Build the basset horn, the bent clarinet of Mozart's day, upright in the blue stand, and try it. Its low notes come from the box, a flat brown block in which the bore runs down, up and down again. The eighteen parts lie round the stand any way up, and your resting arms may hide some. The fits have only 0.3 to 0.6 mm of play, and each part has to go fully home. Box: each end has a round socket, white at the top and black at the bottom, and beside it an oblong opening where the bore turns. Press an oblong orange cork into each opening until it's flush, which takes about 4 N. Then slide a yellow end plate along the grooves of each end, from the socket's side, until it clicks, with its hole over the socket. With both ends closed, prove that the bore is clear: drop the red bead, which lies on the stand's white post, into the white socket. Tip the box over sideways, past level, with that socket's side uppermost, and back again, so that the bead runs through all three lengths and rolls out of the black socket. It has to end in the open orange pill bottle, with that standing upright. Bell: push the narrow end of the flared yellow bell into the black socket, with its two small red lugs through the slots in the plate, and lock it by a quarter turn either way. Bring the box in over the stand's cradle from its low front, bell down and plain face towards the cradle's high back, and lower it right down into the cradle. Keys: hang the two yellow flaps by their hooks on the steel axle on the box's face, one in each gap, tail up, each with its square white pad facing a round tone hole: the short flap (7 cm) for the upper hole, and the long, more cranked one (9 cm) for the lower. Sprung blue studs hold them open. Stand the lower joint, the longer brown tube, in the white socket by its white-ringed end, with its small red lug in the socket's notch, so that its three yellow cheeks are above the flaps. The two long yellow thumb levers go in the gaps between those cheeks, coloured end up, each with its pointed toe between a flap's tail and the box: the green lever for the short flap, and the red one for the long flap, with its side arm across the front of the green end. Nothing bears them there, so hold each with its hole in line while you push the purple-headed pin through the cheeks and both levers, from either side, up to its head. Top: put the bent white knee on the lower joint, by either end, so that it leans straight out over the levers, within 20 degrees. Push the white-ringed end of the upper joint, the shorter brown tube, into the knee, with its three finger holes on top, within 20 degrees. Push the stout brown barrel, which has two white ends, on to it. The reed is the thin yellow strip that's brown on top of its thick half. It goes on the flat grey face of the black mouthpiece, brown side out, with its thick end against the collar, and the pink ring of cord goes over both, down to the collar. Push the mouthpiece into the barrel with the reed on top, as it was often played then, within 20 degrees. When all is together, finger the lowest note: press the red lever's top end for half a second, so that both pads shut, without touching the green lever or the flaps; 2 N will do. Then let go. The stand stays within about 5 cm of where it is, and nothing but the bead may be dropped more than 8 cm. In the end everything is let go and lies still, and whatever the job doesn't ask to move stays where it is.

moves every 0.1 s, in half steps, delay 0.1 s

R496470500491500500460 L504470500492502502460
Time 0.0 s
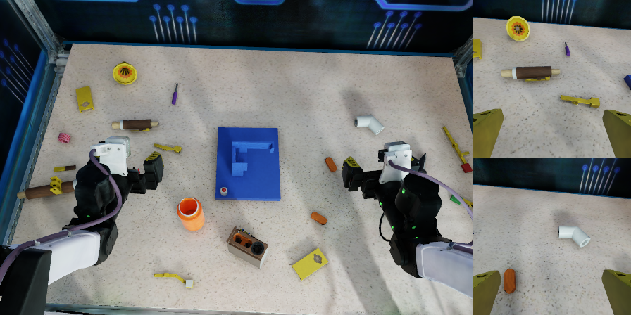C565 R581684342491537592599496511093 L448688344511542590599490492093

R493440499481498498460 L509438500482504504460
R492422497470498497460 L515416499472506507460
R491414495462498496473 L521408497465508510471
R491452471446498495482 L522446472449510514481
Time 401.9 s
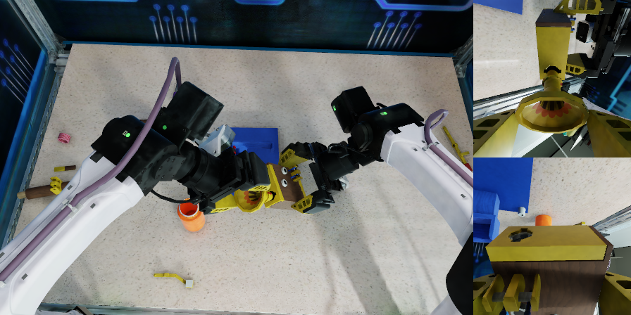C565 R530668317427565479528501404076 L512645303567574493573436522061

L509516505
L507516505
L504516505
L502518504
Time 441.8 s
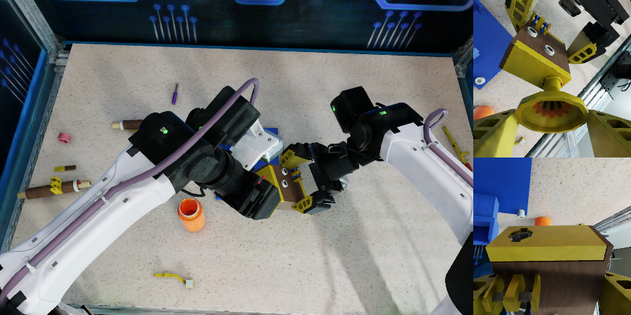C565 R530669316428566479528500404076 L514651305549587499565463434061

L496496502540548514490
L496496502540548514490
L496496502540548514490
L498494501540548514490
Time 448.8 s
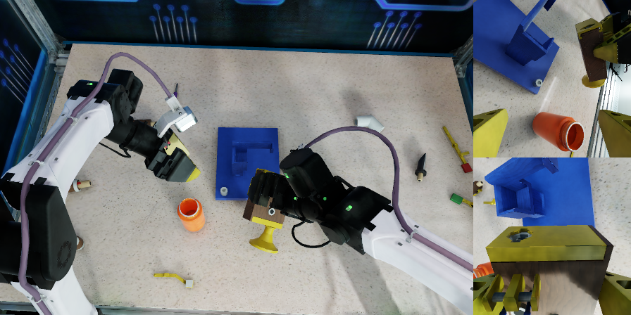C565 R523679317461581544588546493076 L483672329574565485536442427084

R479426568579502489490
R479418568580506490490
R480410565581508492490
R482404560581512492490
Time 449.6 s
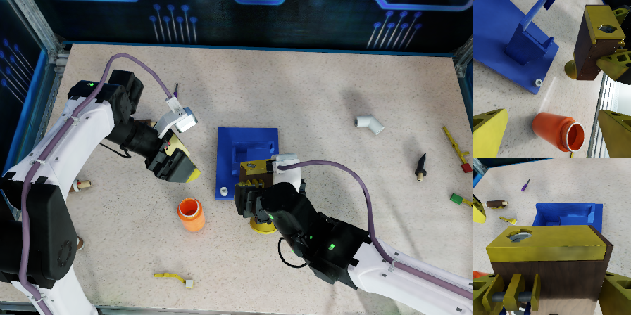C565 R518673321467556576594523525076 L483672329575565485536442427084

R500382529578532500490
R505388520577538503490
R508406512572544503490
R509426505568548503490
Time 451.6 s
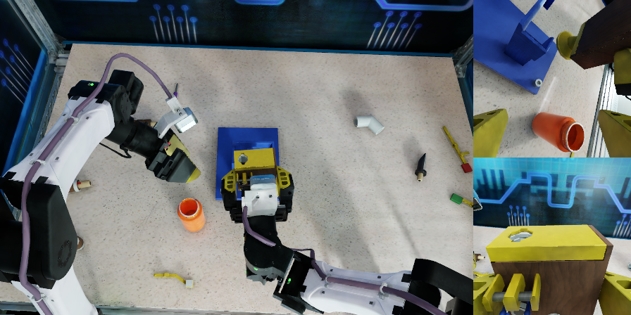C565 R515661323495505600600493505076 L483672329575565485536442427084

R503480512508510516490
R511482508507510514490
R511484504506508513490
R505488502504506509490
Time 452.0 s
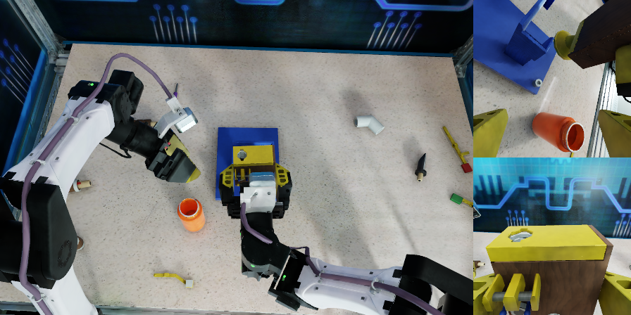C565 R514660325498502600600497502076 L483672329575565485536442427084

R503494501
hold
hold
R497504499
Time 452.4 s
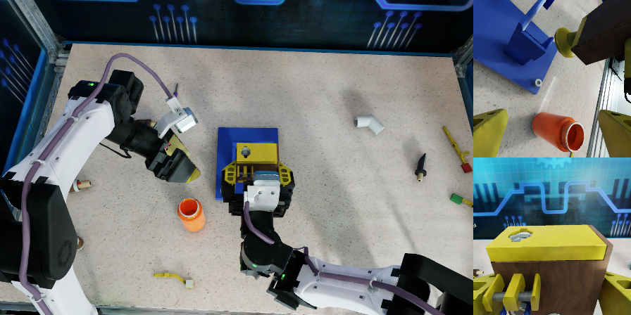C565 R515658325501500600600501499076 L483672329575565485536442427084

R497504499
R497504499
R497504499
R497504499
R497504499
R497504499
R499506512
R501508524499500498490
R502508537
R498504543
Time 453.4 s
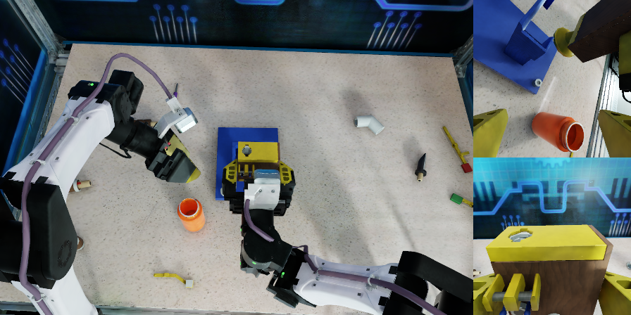C565 R516659327502501600600500498076 L483672329575565485536442427084

R493500541
R488498539502494499490
R487500524499492498490
R486502522499492498490
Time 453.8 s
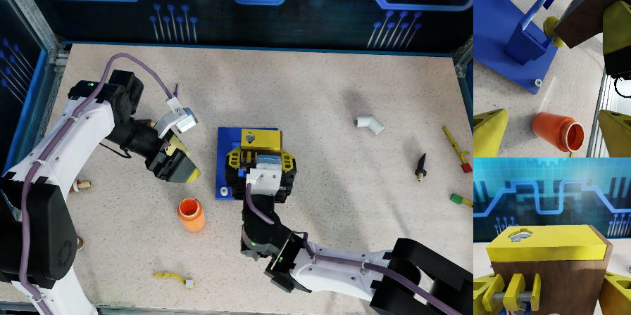C565 R517660334505500600600501495076 L483672329575565485536442427084

R487502519499492498490
R488502521499494498490
R488508521499494498490
R489510519498494496490
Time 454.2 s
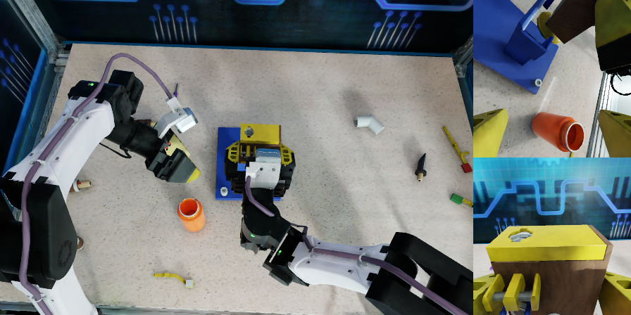C565 R517660337504500600600501496076 L483672329575565485536442427084

R488510517499494498490
R489508514499494498490
R489506514
R489502510
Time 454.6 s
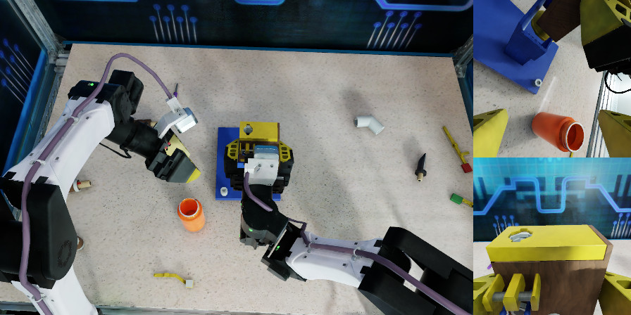C565 R516662339504501600600500496076 L483672329575565485536442427084

R490500507
R491498504
R491500504
R491498504
R491498504
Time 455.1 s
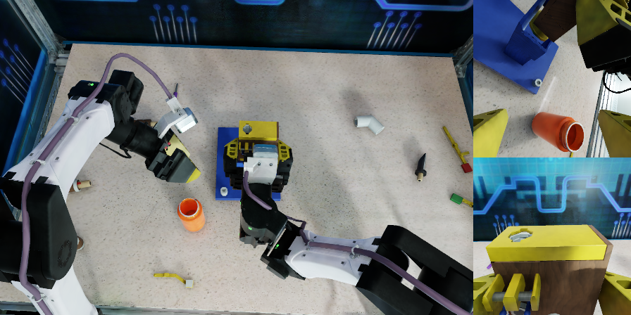C565 R516662339503501600600500497076 L483672329575565485536442427084

R493498503
R495500503
hold
hold
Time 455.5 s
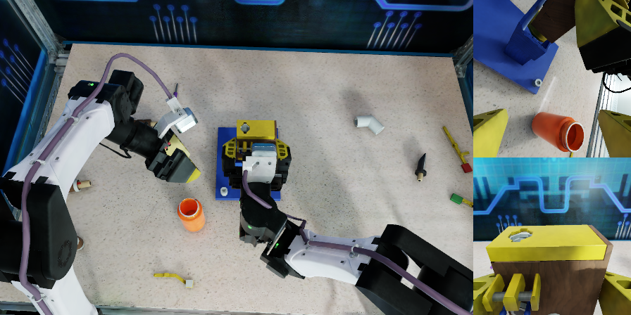C565 R515662340501501600600500499076 L483672329575565485536442427084

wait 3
R497504499
R492508497500498500490
R492512497
R494514496
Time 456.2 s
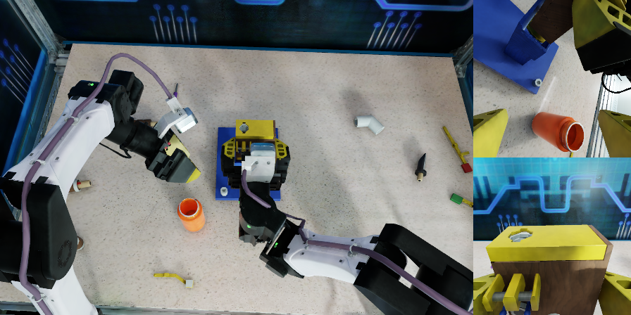C565 R515663340501501600600500499076 L483672329575565485536442427084

R496512495
R498510496
R502506499
R504508503
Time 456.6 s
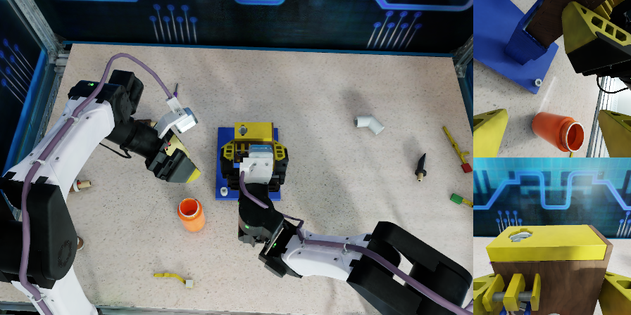C565 R514665340501502600600499499076 L483672329575565485536442427084

R505508502
R506506504
R505506502
R505508502
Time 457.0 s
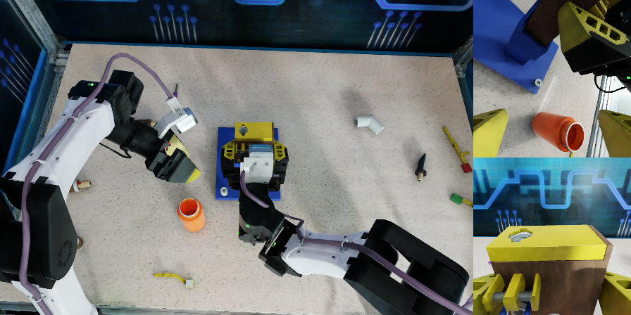C565 R515666341501502600600498499076 L483672329575565485536442427084

R505508502
R505508502
R505508502
R505508502
R505508502
R505508502
R505508502
R505508502
R505508502
R505508502
R505508502
R505508502
R505508502
R504510500501500502490
R502510499500500500490
R502518499497500499490
R502524499
R502530499
R502536499
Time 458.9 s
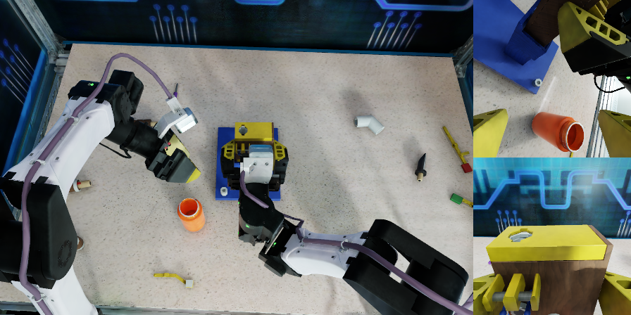C565 R515666341501502600600499499076 L483672329575565485536442427084

R502540499
R500544500
R500548500495498494490
R500554500494498492490
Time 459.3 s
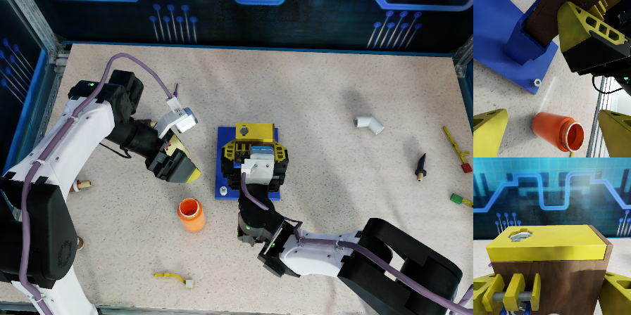C565 R515667341502500600600501498076 L483672329575565485536442427084

R500556500494496492490
R502538499
R504530498
R503532496500498500490
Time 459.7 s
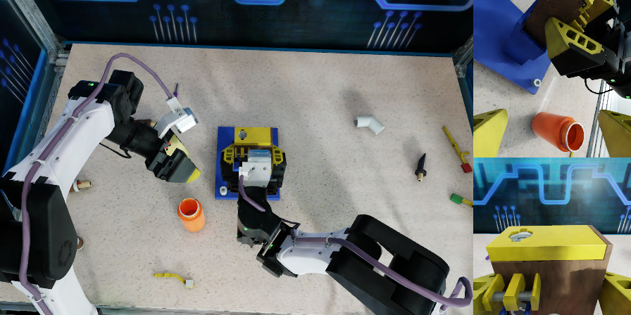C565 R514671341502501600600499498076 L483672329575565485536442427084

R504530498
R504530498
R503528496496496495490
R503528496496496495490
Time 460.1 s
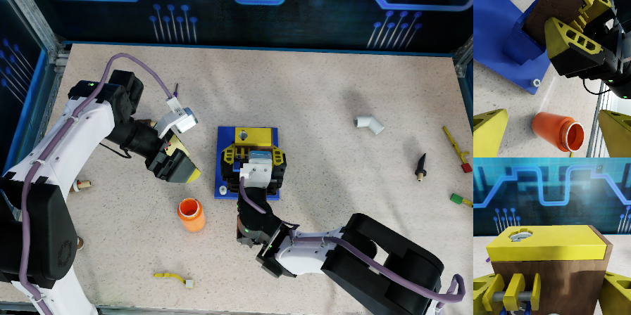C565 R514672341502500600600500498076 L483672329575565485536442427084

R503530496496496495490
R503528496496496495490
R503528496496496495490
R503530496496496495490
R503528496496496495490
R503528496495496494490
R501528497495496494490
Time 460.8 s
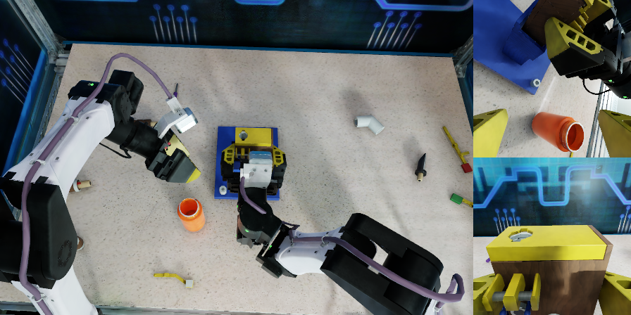C565 R514672341502500600600501498076 L483672329575565485536442427084

R501528497495496494490
R503526496495496494490
R503518496496498495490
R504518498496498495490
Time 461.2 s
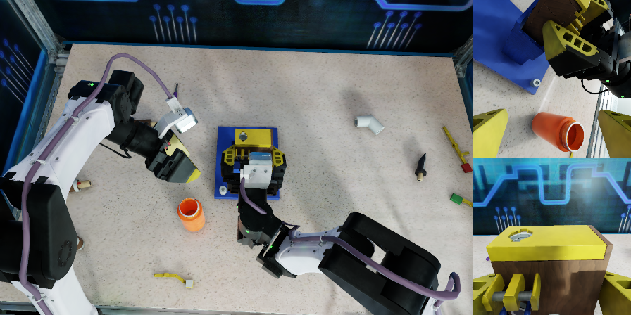C565 R514673341502500600600501498076 L483672329575565485536442427084

R502518499496498495490
R501518497496498495490
R501516497496498495490
R501516497496498495490
R501516497496500495490
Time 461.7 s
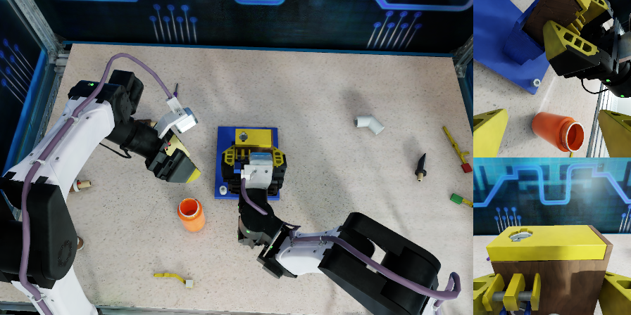C565 R515673341501500600600501499076 L483672329575565485536442427084

R501516497496500495490
R502516499495500494490
R502516499495500494490
R501516497495500494490
R501514497496500495490
R502514499496500495490
R501514497496500495490
R501514497496500495490
R502514499496500495490
R500508500496500497490
R500500500500500500490
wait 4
R500502500500500500516
R500500500500500500516
R498500486500500500515
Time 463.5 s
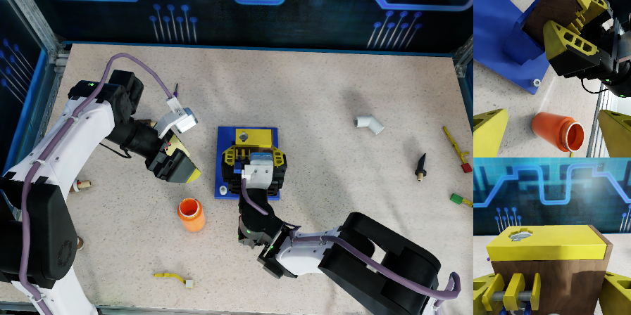C565 R515674341500501600600500500083 L483672329575565485536442427084

R498482472504504505500
R497470457507504505500
R501470451507506505500
R501466451507508505500
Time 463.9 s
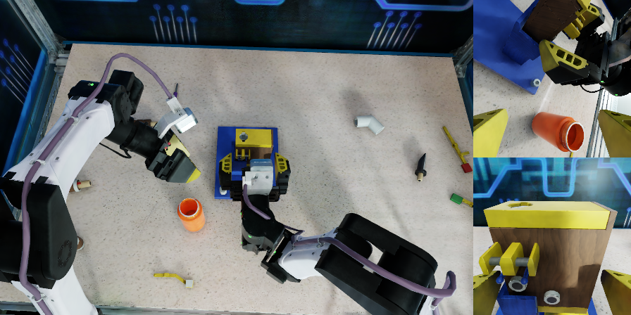C565 R514679338497503600600499503091 L483672329575565485536442427084

R506456466507512505500
R512444474510514511500
R514438478511516513500
R513438476512516512500
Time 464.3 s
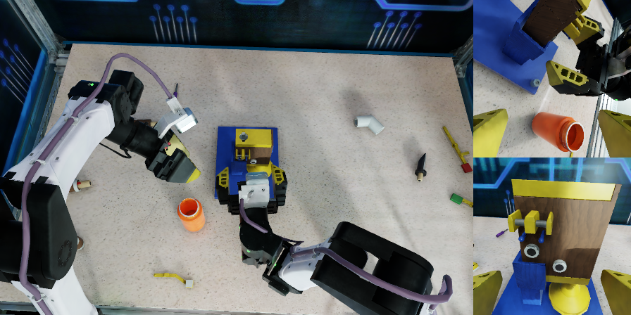C565 R513682333494506600600495506091 L483672329575565485536442427084

R511430477514516515500
R511428477514516515500
R514426478515516517500
R513422481516516519500
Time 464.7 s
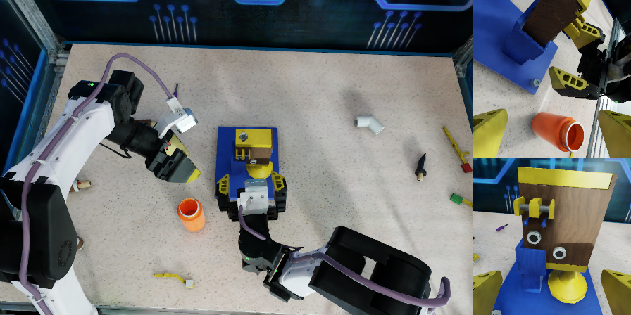C565 R513684330494507600600493506091 L483672329575565485536442427084

R511420486516516519500
R511416490517516521500
R513416494515514522500
R511416495515514522500
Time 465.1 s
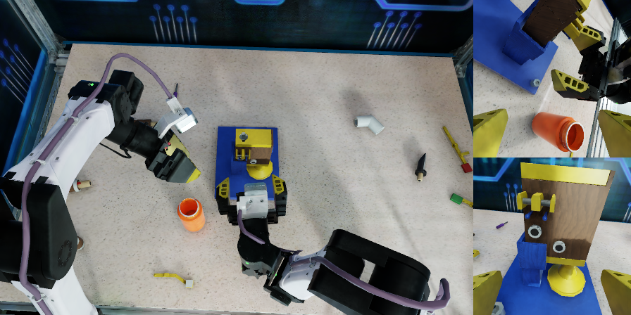C565 R513684328495507600600492506091 L483672329575565485536442427084

R511418495515514522500
R509424496514514520500
R509434496513514518500
R508452498511512514500
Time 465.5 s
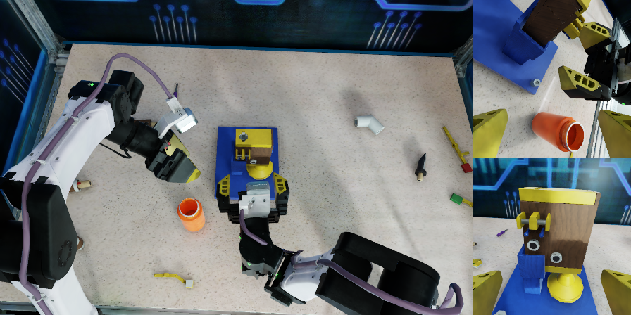C565 R514679328496504600600496504091 L483672329575565485536442427084

R505470502507508510500
R502484504504504505500
R497490504
R496494502
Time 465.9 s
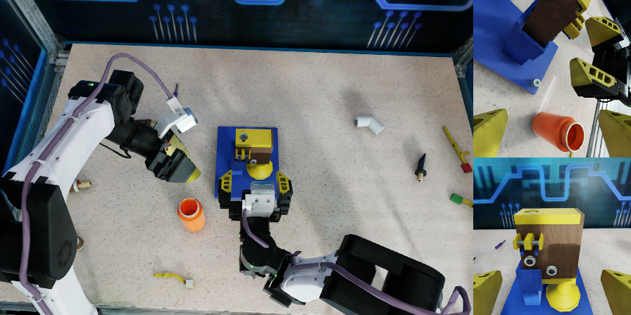C565 R515674327501500600600501499091 L483672329575565485536442427084

R496498502
hold
hold
L495504507490490507460
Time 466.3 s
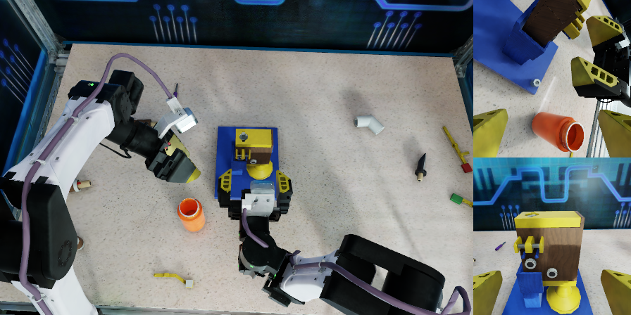C565 R515674328501500600600501499091 L483672329575565485536442427084

L489510514480480514460
L484514521473470522464
L481514525468466526483
L479514526468462526491
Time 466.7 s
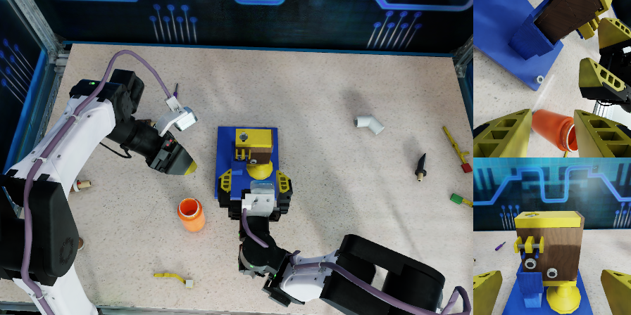C565 R515674328501500600600501499091 L482674330572568485545438436033

L477514526468462526500
L476516525468460526500
L475516527469458528500
L475514526469456528500
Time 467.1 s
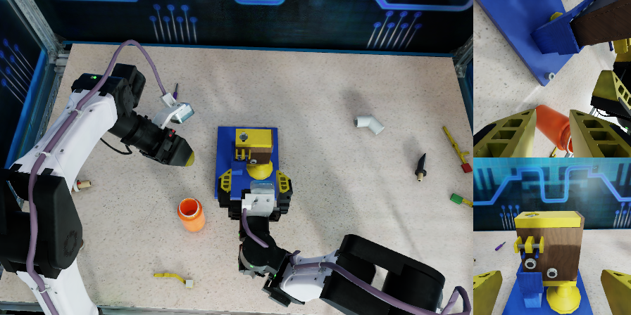C565 R515674328501500600600501499091 L480676333565574486563436455029

L473512526471456527500
L473514526471456527500
L471514527472454529500
L470514525474454528500
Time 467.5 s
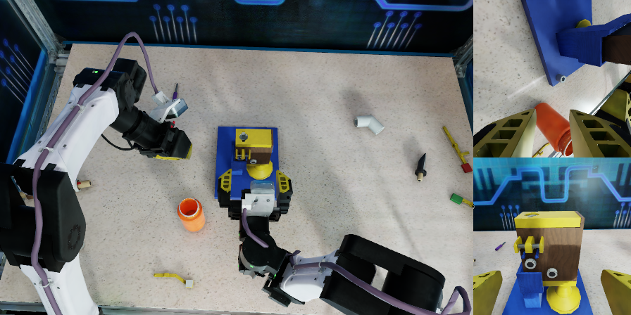C565 R515674328501500600600501499091 L477678336559580487577440478029

L470514525475452527500
L470514525475452527500
L468514526477452526500
L467514529478452528500
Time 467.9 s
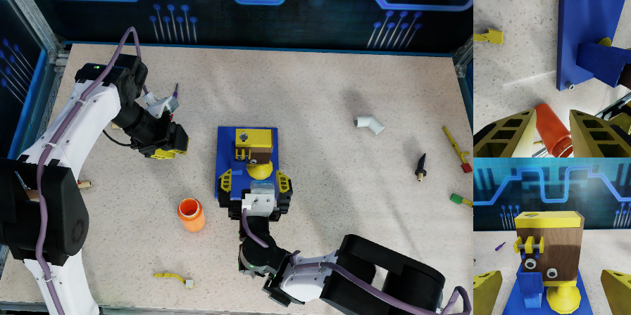C565 R515674328501500600600501499091 L475681339551585488586449503029

L466512525480450527500
L465510528481450529500
L464512526483448528500
L463512529484448527500
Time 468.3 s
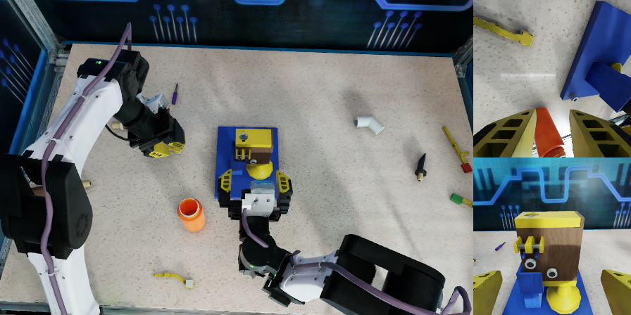C565 R515674328501500600600501499091 L472682342543590490588461527029

L461512525484446527500
L462512527486446527500
L463510529486446527500
L462510527487446528500
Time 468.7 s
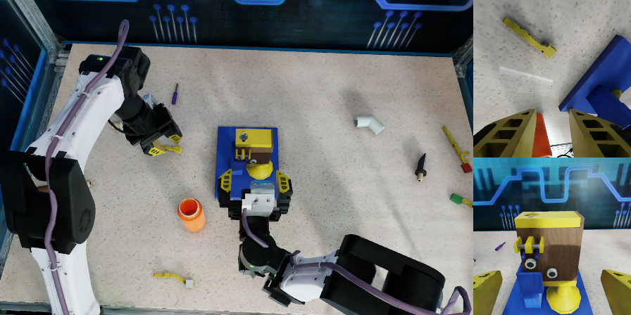C565 R515674328501500600600501499091 L468684345535593492582473550029

L460510528489446528500
L458510524489446528500
L457510525491444527500
L458508524493444528500
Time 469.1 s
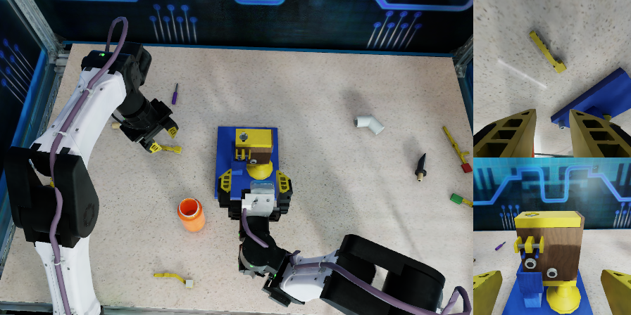C565 R515674328501500600600501499091 L466686349528596493570484570029

L458508524493444528500
L458508527496444529500
L456508528496442529500
L454510524498442528500
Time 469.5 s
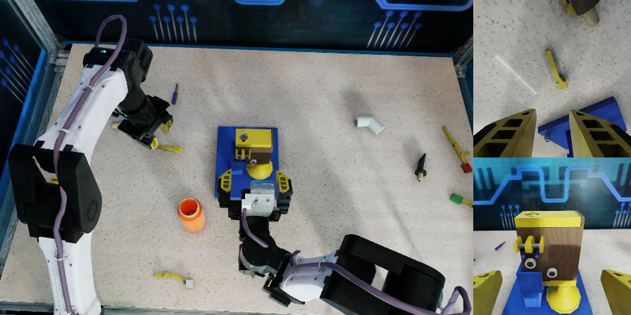C565 R515674328501500600600501499091 L462687352519598496551494586029

L454512524498442528500
L462508518500458522500
L470512517502472517500
L476516509502484513500
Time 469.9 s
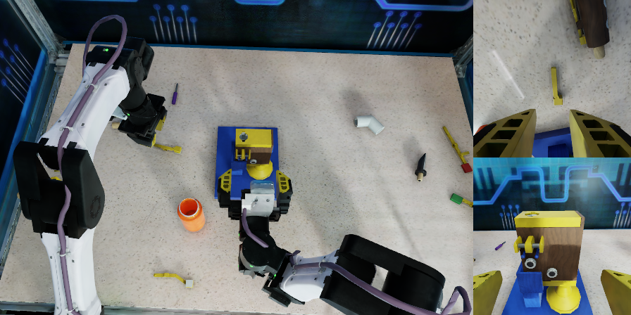C565 R515674328501500600600501499091 L459689355512599497531499595029

L478520510503490510500
L480526510503494510500
L480530510502494508500
L482534509502496508500
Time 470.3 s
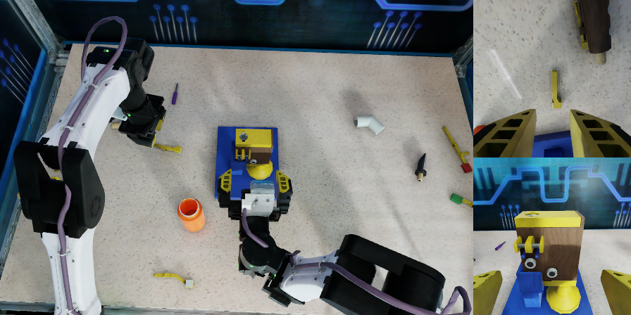C565 R515674328501500600600501499091 L458690355511599497528500596029

L482530509502496508500
L482526509502496508500
L483520510502496508500
L482518509502496508500
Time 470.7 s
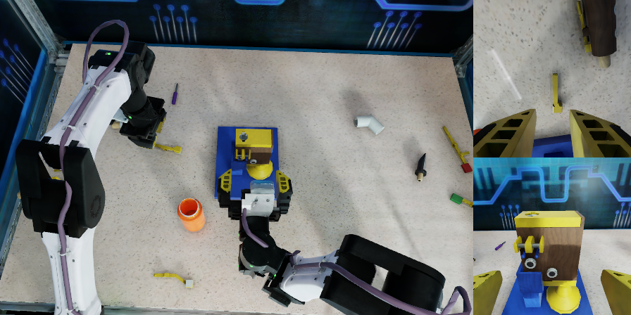C565 R515674328501500600600501499091 L458691355511599497527500596029

L484518508502496508500
L484516508503496510500
L486514507502496508500
L488510503501498506500
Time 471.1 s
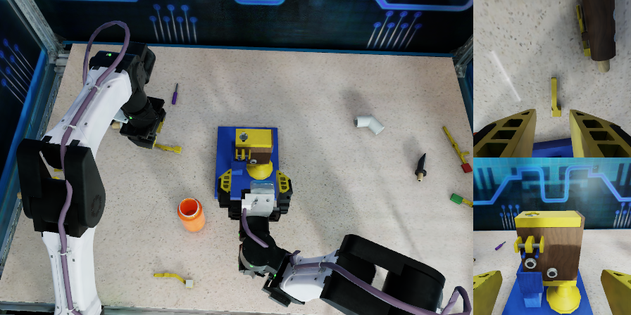C565 R515674328501500600600501499091 L458693355509600498527500596029

L493504503
L494502501
hold
hold
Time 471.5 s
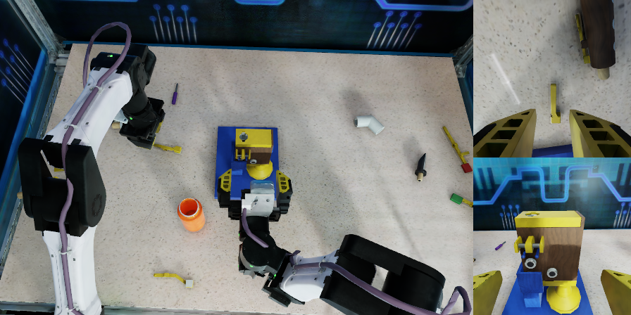C565 R515674328501500600600501499091 L457694356506600498526500597029

hold
L500510500
L500520500
L500530500
L499532503
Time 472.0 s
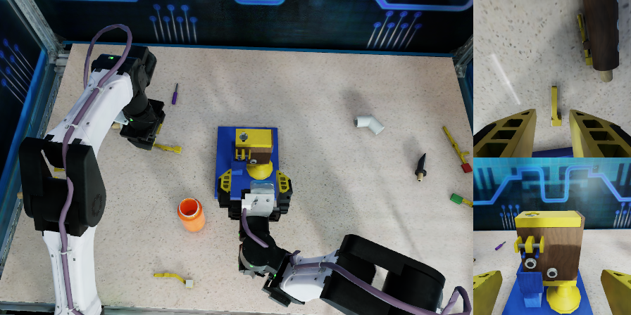C565 R515674328501500600600501499091 L456696355506600498526501597029

L501530506
L502526508
L502516508
L503514505
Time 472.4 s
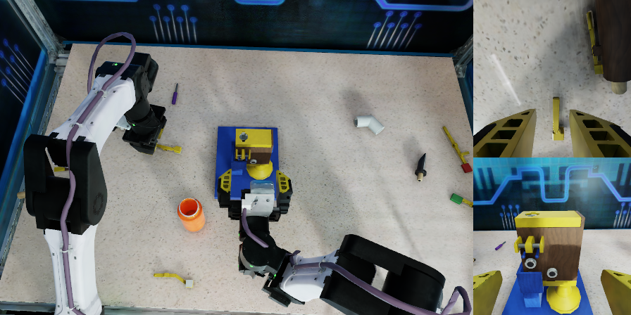C565 R515674328501500600600501499091 L456701355506600497526501597029

L504514505
L505514502
L505516502
L505516502
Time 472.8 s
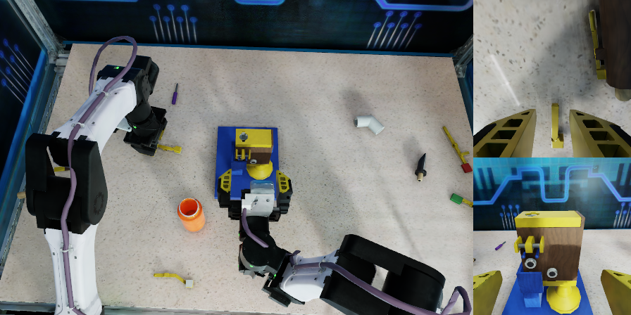C565 R515674328501500600600501499091 L456703356506600498526501597029

L505512502
L505506502
L505502502
L505500502
